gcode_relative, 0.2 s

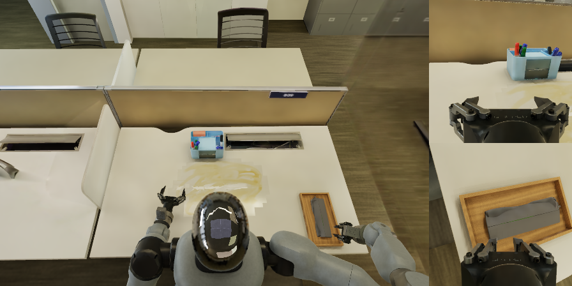R 177 -583 72, 35 11 -93, 92 -26 31, 30. L 413 214 93, 94 -15 -31, -15 -99 3, 102. Camera -177 20 1351, 57 -1 -82, -1 -100 1

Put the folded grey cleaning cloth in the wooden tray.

T1 G91 G1 X21.1 Y-6.1 Z26.8 A0.0 B-0.2 C0.0 S30.3
